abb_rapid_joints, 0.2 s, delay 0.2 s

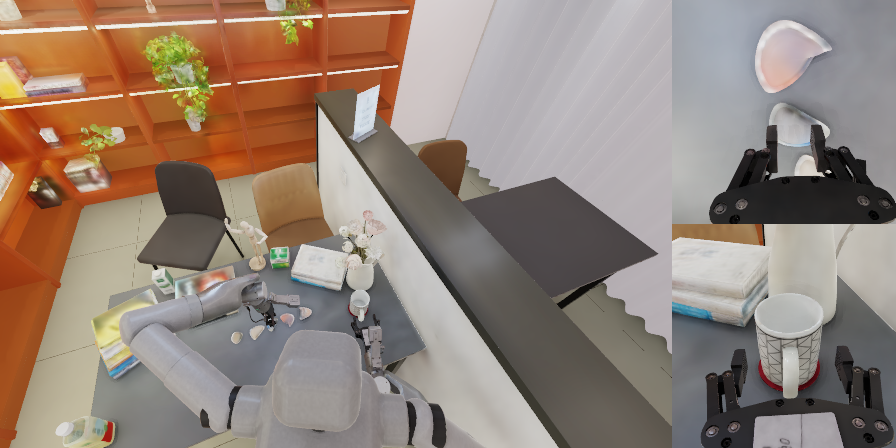R joints -20 49 -45 -132 22 -2 -48, 351 -129 123, 97 17 -16, 17 -98 1, 69. L joints -107 59 129 -112 -48 48 -34, 357 237 48, 8 -13 -99, -97 -25 -4, 26. Camera -97 -16 1176, 66 2 -75, 7 -100 3
T_ROB_R: MoveAbsJ [-19.6,49.0,-45.2,-131.7,22.0,-2.0,-48.2], vmax, fine, tool0;
T_ROB_R: g_MoveTo 68.7;
T_ROB_L: MoveAbsJ [-106.7,59.1,129.2,-112.3,-47.9,47.5,-34.4], vmax, fine, tool0;
T_ROB_L: g_MoveTo 25.7;

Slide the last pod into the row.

T_ROB_R: g_MoveTo 69.8;
T_ROB_L: MoveAbsJ [-108.2,61.7,129.2,-113.3,-45.6,47.7,-37.3], vmax, fine, tool0;
T_ROB_L: g_MoveTo 24.9;
